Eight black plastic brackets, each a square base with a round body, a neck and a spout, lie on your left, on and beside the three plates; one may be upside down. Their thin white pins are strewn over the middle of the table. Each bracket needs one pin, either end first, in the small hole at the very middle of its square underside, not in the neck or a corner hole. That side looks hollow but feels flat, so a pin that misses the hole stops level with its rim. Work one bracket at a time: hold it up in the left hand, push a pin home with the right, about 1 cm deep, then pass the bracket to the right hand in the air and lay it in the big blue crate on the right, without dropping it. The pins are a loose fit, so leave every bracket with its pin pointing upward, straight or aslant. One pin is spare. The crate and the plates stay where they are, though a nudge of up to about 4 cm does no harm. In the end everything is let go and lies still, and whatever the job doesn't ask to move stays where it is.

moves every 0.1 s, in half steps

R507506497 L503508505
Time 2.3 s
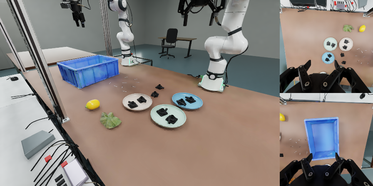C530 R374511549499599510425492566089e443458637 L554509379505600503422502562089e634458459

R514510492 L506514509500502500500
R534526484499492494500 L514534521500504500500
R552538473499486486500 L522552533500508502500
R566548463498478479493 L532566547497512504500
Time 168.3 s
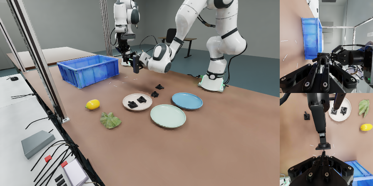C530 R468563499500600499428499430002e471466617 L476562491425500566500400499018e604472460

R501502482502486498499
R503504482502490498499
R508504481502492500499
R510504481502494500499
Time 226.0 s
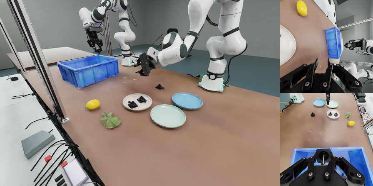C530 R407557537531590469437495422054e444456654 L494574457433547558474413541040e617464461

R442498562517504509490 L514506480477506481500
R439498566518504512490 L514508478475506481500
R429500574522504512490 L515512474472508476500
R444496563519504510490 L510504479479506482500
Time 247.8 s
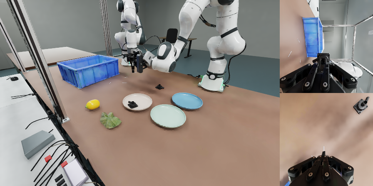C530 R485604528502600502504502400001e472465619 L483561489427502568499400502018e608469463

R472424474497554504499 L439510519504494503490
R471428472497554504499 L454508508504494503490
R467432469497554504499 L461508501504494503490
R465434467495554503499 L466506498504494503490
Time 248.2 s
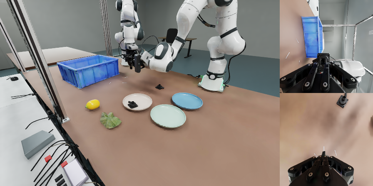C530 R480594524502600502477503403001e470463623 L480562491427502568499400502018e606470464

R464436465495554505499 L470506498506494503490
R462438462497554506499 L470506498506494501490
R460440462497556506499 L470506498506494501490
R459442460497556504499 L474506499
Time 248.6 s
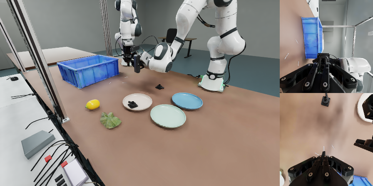C530 R475587521502600502455502411001e468462624 L479562491426501567499400501018e605470464

R457444459497556506499 L482506501
R457444457497554504499 L490504500
R457444457497554504499
R457446455497554504499
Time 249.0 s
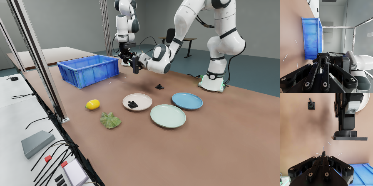C530 R469579516502600501433502426001e467462624 L476563491425500566499400499018e603472463

R456446453497556504499 L504496499
R459448450497556504499 L504496499
R459450446497558504499 L504496499
R462454442497556504499 L504496499
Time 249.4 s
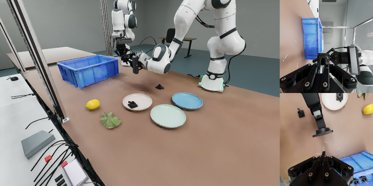C530 R462570511502600500414502450001e465462623 L476563491425500566500400499018e603472463

R468460441499552504499 L504496499
R477472447499542504499 L504496499
R485478448499536504499 L504496499
R491484451497532504499 L504496499
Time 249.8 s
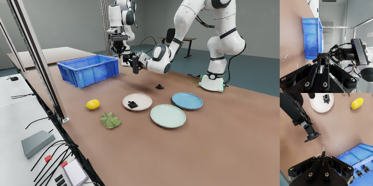C530 R458565507501600501405501467001e466463621 L476563491425500566500400499018e603472463

R494486454498530502499 L504496499
R495492460498522502499 L504496499
R499494463498514502499 L504498499
R503494464498510502499 L506500499
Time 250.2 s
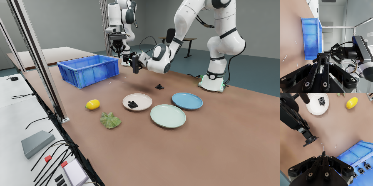C530 R458563504501600500403501475001e467464619 L475562491425500566500400499018e603472463

R505494464498508502499 L506500501
R509494463498508502499 L506502501
R511496463498508502499 L506502501
R508500469498506502499 L504500501
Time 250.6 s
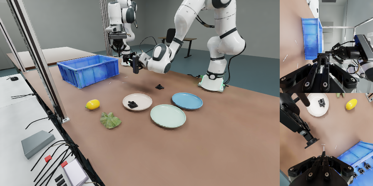C530 R459562502501600500403501476001e468465618 L476562491425500566500400500018e603472463

R505502472498506502499
R504504476498506502499
R504502478498506502499
R504502478498506502499
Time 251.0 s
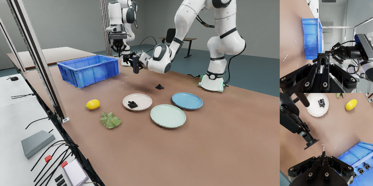C530 R459562501500600501403501476001e468465617 L476562491425500566500400500018e603472463

R504502480498506500499
R503502482
R501502486
R498502491
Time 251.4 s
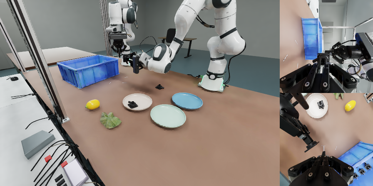C530 R460562499500600500402500478001e469466616 L476562491425500566500400500018e603472463

R499500496
hold
hold
R501498504
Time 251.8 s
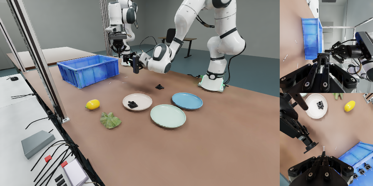C530 R459562498500600500402500478001e469467615 L476562491425500566500400500018e603472463

R501498504
R501498504
R501498504
R501498504
R501498504
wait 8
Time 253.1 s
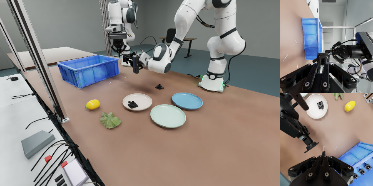C530 R460562498501600500402501478001e469466615 L476562491425500566500400500018e603472463

hold
hold
hold
hold
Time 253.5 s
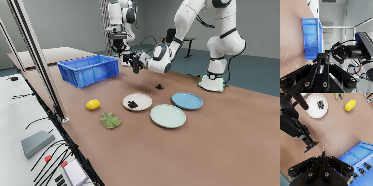C530 R460562499501600500402501478001e469466615 L476562491425500566500400500018e603472463

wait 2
R508502499500502502499
R518504501500504502499
R529504505499506504499
R535504507499508504499
R535504509499508504499
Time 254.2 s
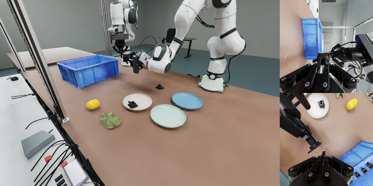C530 R464563500501600501402501481001e470466616 L476562491425500566500400499018e603472463

R531502508499506504499
R522502504499504506499
R516500503499502506499
R508500501499502506499
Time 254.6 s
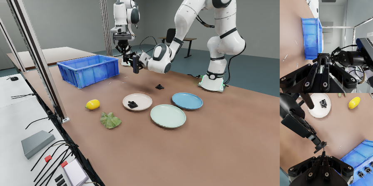C530 R469563501502600501402502482001e471466617 L476562491425500566500400499018e603472463

R504500501499502506499
R498500500499502506499
hold
hold
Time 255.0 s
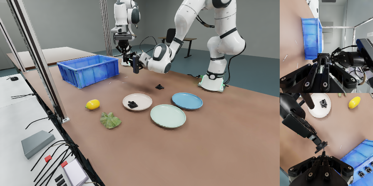C530 R470563501501600501401502483001e471466617 L476562491425500566500400499018e603472463

hold
hold
hold
R496500499
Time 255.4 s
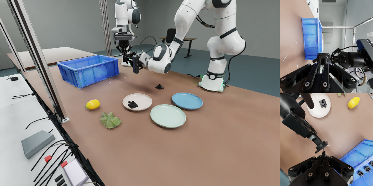C530 R470563501500600501401500483001e471466617 L476562491425500566500400499018e603472463

R496500499
R496500499
R496500499
R496500499498488500499
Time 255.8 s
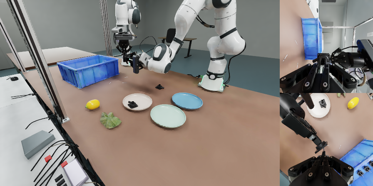C530 R469563501499600501401499483001e471466617 L476562491425500566500400499018e603472463

R496500499500476500499
R498500500500464500499
R500500500500458498499
R500500498500456498499
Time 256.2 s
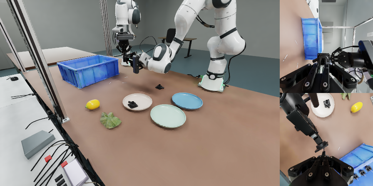C530 R469563501498600500405499469001e471465617 L476562491425500566500400499018e603472463

R502502498500454498499
R502500498500454498499
R504500499501454496499
R504500499501454496499
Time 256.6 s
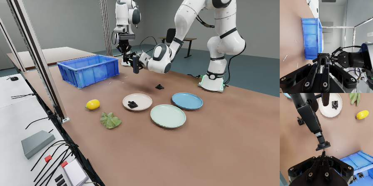C530 R469563501498600500412498452001e471465617 L476562491425500566500400499018e603472463

R502500498501454496499
R501502494501462496499
R499502492503470496499
R498502489503476496499
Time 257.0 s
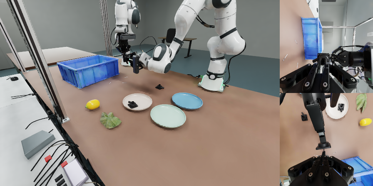C530 R468563501498600500422499437001e470465617 L476562491425500566500400499018e603472463

R496502487502478498499
R497502483502480498499
R497502481502480498499
R499502482502484498499
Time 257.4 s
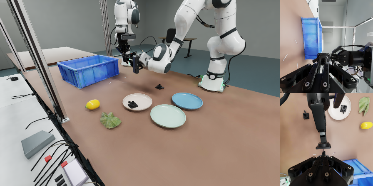C530 R468563501499600500427499431001e470465617 L476562491425500566500400499018e603472463

R502504480502488498499
R504504478502492498499
R506504477502494498499
R508504477502494498499
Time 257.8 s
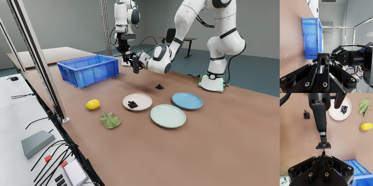C530 R468563500499600500428499430001e470465617 L476562491425500566500400499018e603472463

R511504476502494498499
R512504478502494498499
R514504478502494498499
R512504480502494498499
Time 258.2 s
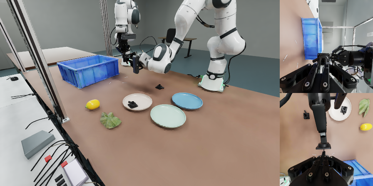C530 R468563500498600499429498430001e470466616 L476562491425500566500400499018e603472463

R512504482502494498499
R512504482502494498499
R510504481502494498499
R509504483505496497499
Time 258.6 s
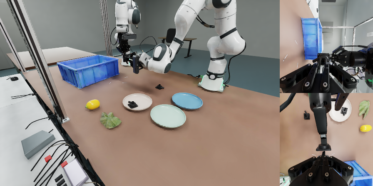C530 R469563498498600499430498429001e470466616 L476562490425500566500400499018e603472463

R504506489
R501504494
R501504496 L499500504
L499498506
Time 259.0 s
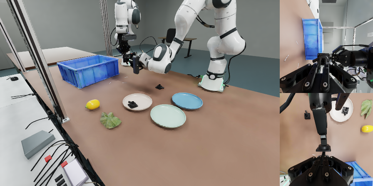C530 R469563497499600502431501428001e471468613 L476563490425500566499400500018e603472463

L499496508
L499496508
L499496508
L499496508
L499496508
L499496508
R502498500498500500540 L499496508
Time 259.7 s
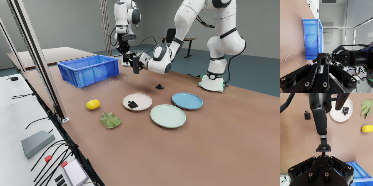C530 R469563497500600502430501428002e471468613 L476563490425500566499400500018e603472463

R502498500498500500540 L499496508
R502498500498500500540 L499496508
R498498500498500502540
R500498500498500502540 L502504488
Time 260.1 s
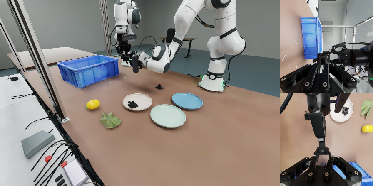C530 R469563497500600502430501428041e471468613 L476562492426500567500400500018e603472464

R500498500498500502540 L503504486
R502500502500500502529 L503504486
R501500504500500502516 L503504486
R499500506 L503504486
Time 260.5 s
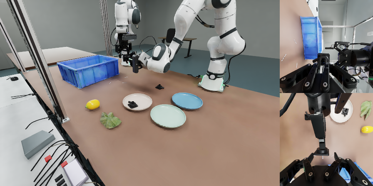C530 R470563497500600501431500428082e471468613 L476562492426499567500400499018e603472464

R495500505 L504504489
R493500505 L504504491
R493500505 L505504495
R493500505 L504504499
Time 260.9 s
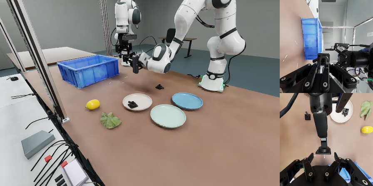C530 R470563497500600501431500428082e471468613 L476562491425500566500400499018e603472463

R493500505 L504502501
R493498505 L504500503
R495498503 L504500503
R498494502495500495500 L502496500502500502490
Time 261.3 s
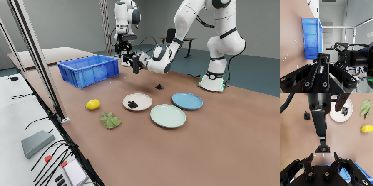C530 R469563497499600501430500428082e471468613 L476563491425500566500400499018e603472463

R500490498488500490500 L502492498503500505490
R503484496480498478500 L501484494506500509490
R505478497471498468500 L502476490510500514490
R508474499467496461500 L501474486513500517490
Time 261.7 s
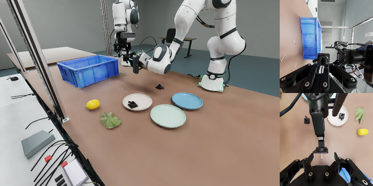C530 R469562495504600492430497429082e469466616 L476561490426497567501400497018e603472463

R506470501465494457500 L501476484513498519490
R506468501465494457500 L499478484512498521490
R509468498463494459500 L497478485512496521490
R511466494463494460500 L496476487512496521490
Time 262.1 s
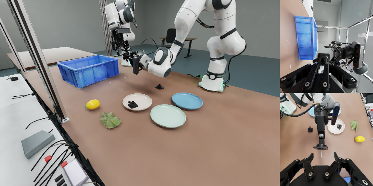C530 R469558494524594475430499429082e463461624 L477558488426487567508401490018e602474460

R514466490463494460500 L494474487512496521490
R514464488462494462500 L492474486512496521490
R511462484460496462500 L490472486512496521490
R512462482460496464500 L490472486512496523490
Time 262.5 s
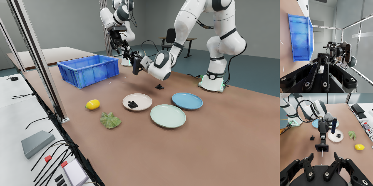C530 R470554492544579457431499428082e460459629 L478554486428476565516403482018e600476458

R510460481460496464500 L488472488512496523490
R510458479458498464500 L486474487512496523490
R510456478458498464500 L484474487512496521490
R512458480462496466500 L484476487510496520490
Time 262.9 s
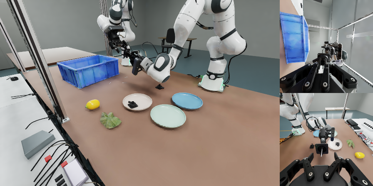C530 R471551490556561444430498429082e458459630 L479550485430467563523406476018e598478456

R512458482465496471500 L484478489511496518490
R510460481470496476500 L484480489507496516490
R508462481475496481500 L485484491505496515490
R508470481480496486500 L485488493504496513490
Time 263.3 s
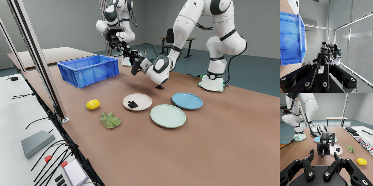C530 R472548489562549439430498428082e457459630 L478549484431461561527408472018e597480454

R508476479485498491500 L487490495502496511490
R511482476489498494500 L486492497502496509490
R513488472489498496500 L486492497501496508490
R516490468491498496500 L488492498501496508490
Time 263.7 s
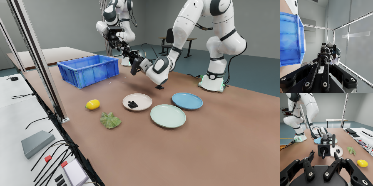C530 R473547489563546438430498428082e457459630 L478548483432460561529409472018e596481454

R516494466491498496500 L490496498501498506490
R515496464491498496500 L493498497
R513496462490498498500 L496500497
R511494463490498498500
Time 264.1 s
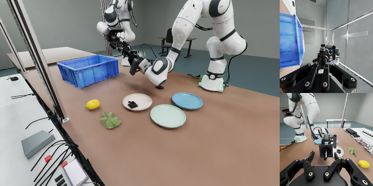C530 R474548489563546438431498428082e458459629 L477547483432457560532410472018e595482453

R509490463490498498500
R507488465490498498500
R505486464490498498500
R505486464490498498500
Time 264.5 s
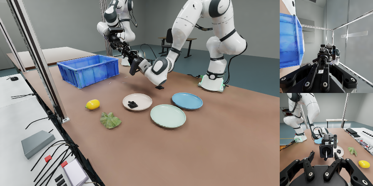C530 R475548488564546438431498428082e458459629 L476548483432457560532410471018e595482453

R504486466490498498500
R504492470492498499460
R500496478496500499460
R498500487498500500460
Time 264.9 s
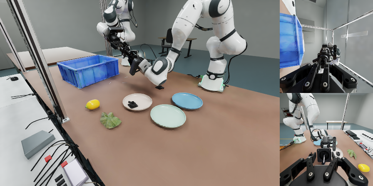C530 R476547485564543437431496428065e459460626 L476548483432457560532410471018e595482453

R497498495498500500460
R498498502500500500460
R497498504500500500460 L501498506
R499498504500500500460 L501498506
